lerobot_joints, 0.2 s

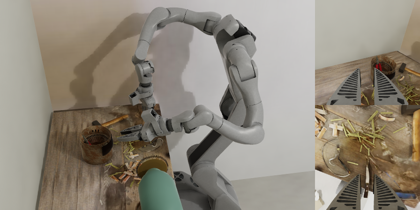R joints 34 -15 -125 -90 170 -41 -51, 412 -13 100, -4 -3 -100, 41 -91 1, 37. L joints 88 25 -28 -139 -24 59 -27, 554 298 253, 86 -29 -41, -32 -95 -1, 39. Camera 521 1570 1289, -8 -82 -56, -99 10 0
{"right_j1.pos": 33.8, "right_j2.pos": -14.6, "right_j3.pos": -125.5, "right_j4.pos": -90.1, "right_j5.pos": 169.6, "right_j6.pos": -40.9, "right_j7.pos": -51.0, "right_grip.pos": 30, "left_j1.pos": 87.9, "left_j2.pos": 24.6, "left_j3.pos": -27.8, "left_j4.pos": -138.6, "left_j5.pos": -24.4, "left_j6.pos": 58.8, "left_j7.pos": -26.5, "left_grip.pos": 32}

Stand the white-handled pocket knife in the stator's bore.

{"right_j1.pos": 32.7, "right_j2.pos": -13.7, "right_j3.pos": -126.0, "right_j4.pos": -87.4, "right_j5.pos": 170.1, "right_j6.pos": -43.8, "right_j7.pos": -50.1, "right_grip.pos": 31, "left_j1.pos": 87.9, "left_j2.pos": 24.6, "left_j3.pos": -27.8, "left_j4.pos": -138.6, "left_j5.pos": -24.4, "left_j6.pos": 58.8, "left_j7.pos": -26.5, "left_grip.pos": 33}
